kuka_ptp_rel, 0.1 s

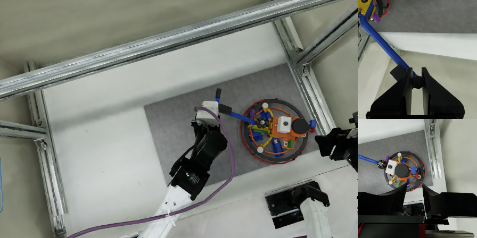R joints -41 45 52 -55 -25 -21, 190 -390 211, 74 -8 -66, -15 -99 -5, 45. L joints -52 101 78 -9 -14 -29, 335 -77 194, 71 -49 -50, 40 87 -29, 16. Camera 233 70 956, 18 -5 -98, -28 -96 0

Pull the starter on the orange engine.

R: GRIP(45.1)
L: PTP_REL {A1 -0.40, A2 1.01, A3 1.23, A4 -0.35, A5 -0.28, A6 -0.10}
L: GRIP(0.4)
